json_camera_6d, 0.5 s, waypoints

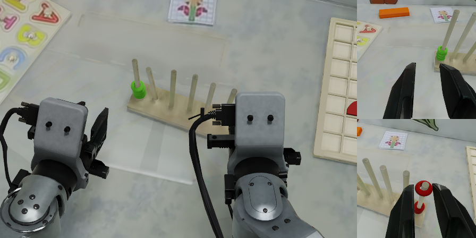R 86 -13 647, 3 -67 75, 100 1 -2, 18. L -108 -9 668, 27 -67 70, 95 28 -10, 26. Camera 711, 0 -35 -94
{"right": {"position": [0.086, -0.013, 0.647], "rotation": [-0.005, -0.746, -0.666, 1.000, 0.013, -0.022], "gripper": 0.018}, "left": {"position": [-0.108, -0.009, 0.668], "rotation": [0.130, -0.690, -0.712, 0.955, 0.281, -0.098], "gripper": 0.026}}

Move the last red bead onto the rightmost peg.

{"right": {"position": [0.085, -0.022, 0.636], "rotation": [0.006, -0.714, -0.700, 1.000, 0.023, -0.016], "gripper": 0.005}, "left": {"position": [-0.108, -0.009, 0.668], "rotation": [0.126, -0.689, -0.713, 0.955, 0.279, -0.101], "gripper": 0.025}}
